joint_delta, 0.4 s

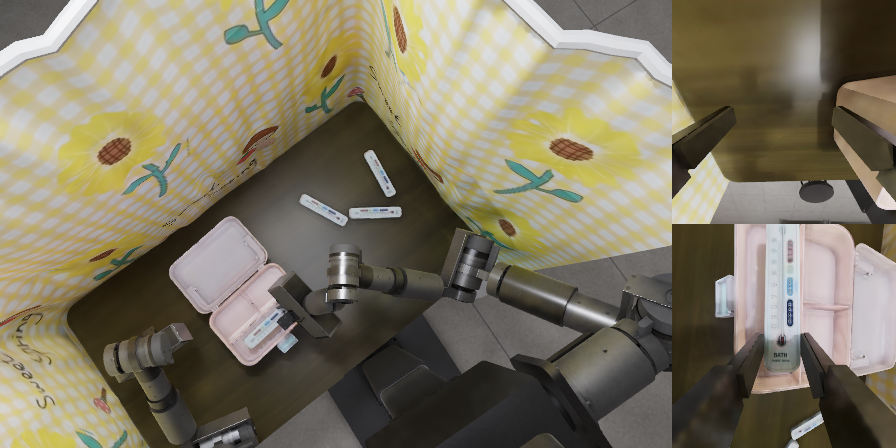R joints 144 -114 -126 -71 27 100 -50, 375 150 176, 16 41 -90, 95 19 26, 29. L joints -115 -87 104 -110 -12 133 -21, 450 428 137, -1 0 -100, 3 -100 0, 80. Camera 313 54 1350, 14 -9 -99, -54 -84 0

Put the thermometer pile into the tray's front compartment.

R489501469532475448488494
